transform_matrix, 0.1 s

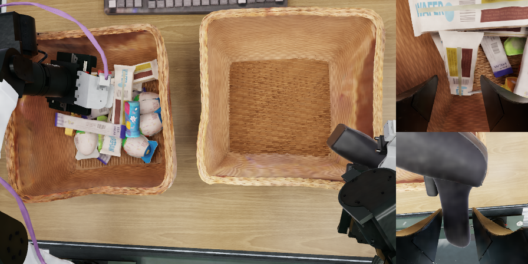R 206 -191 236, 40 -3 -92, -7 -100 0, 40. L 407 313 65, 7 -42 -90, -98 14 -14, 58. Camera 286 -11 855, 3 11 -99, 2 -99 -11
right matrix: 0.915 -0.075 0.397 0.206 -0.070 -0.997 -0.026 -0.191 0.398 -0.004 -0.917 0.236; gripper: 0.040
left matrix: -0.182 -0.981 0.066 0.407 -0.895 0.138 -0.425 0.313 0.408 -0.136 -0.903 0.065; gripper: 0.058

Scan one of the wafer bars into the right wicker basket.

right gripper: 0.000
left matrix: -0.171 -0.984 0.043 0.408 -0.892 0.136 -0.430 0.312 0.417 -0.112 -0.902 0.045
